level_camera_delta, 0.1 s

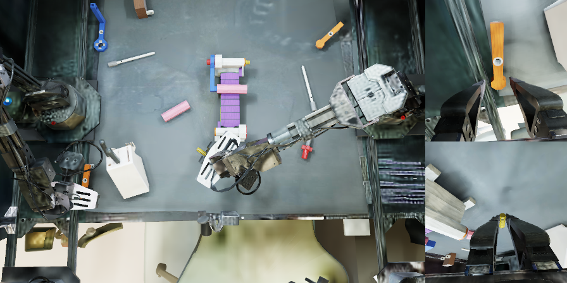R -25 987 145, -26 94 21, -55 3 -83, 9. L -378 1009 36, 2 99 13, 98 0 -17, 39. Camera 1039, -1 98 18, 100 1 0

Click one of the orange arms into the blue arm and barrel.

R483505494499495503491 L500500500500500500501
